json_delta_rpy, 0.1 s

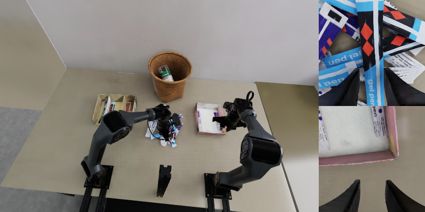R 273 -333 129, -1 0 -100, -13 -99 0, 28. L 260 -8 39, 1 -6 -100, -94 -34 1, 27. Camera -153 4 926, 56 2 -83, 8 -100 3

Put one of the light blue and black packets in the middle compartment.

{"right": {"grip": 0.27}, "left": {"position": {"x": 0.2, "y": 0.4, "z": 1.2}}}
